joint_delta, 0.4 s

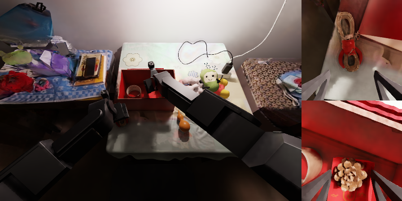R joints -36 1 53 -52 -33 -17 47, 648 5 60, 45 17 -88, 37 -93 0, 66. L joints 11 -25 -43 99 45 59 -64, 458 174 74, 22 -11 -97, 31 -94 17, 76. Torso joints 20. Base. Camera 219 26 653, 50 -1 -87, 0 -100 1

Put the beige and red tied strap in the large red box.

R497500500500499500500502 L500500500500500500500501 B500500500
